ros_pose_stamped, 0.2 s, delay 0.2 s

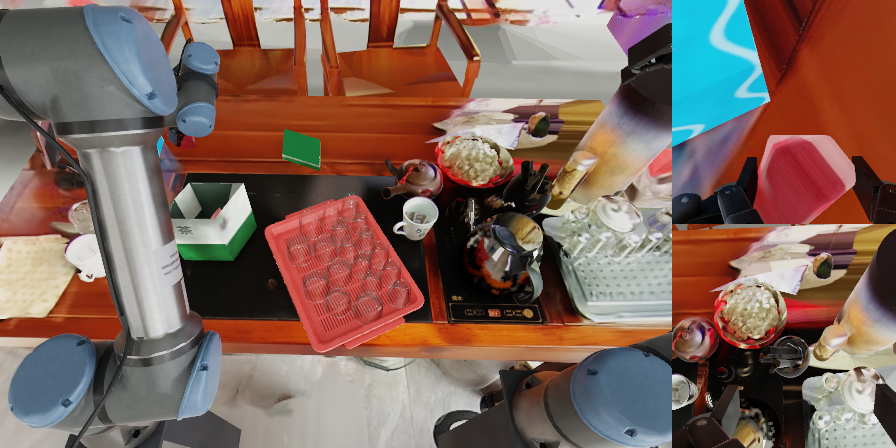R 380 -444 422, 48 1 -88, -1 -100 -1, 87. L 692 451 18, 16 47 -87, 94 -34 -1, 65. Camera -113 -4 753, 57 2 -82, 3 -100 -1
right_pose: {position: {x: 0.3798, y: -0.4437, z: 0.4222}, orientation: {x: -0.969, y: 0.008, z: -0.248, w: 0.006}}
right_gripper: {position: 0.0871}
left_pose: {position: {x: 0.6916, y: 0.4511, z: 0.0178}, orientation: {x: -0.792, y: -0.554, z: -0.208, w: 0.149}}
left_gripper: {position: 0.0645}

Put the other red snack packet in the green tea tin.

left_pose: {position: {x: 0.6710, y: 0.4389, z: 0.0997}, orientation: {x: -0.822, y: -0.525, z: -0.157, w: 0.155}}
left_gripper: {position: 0.0248}
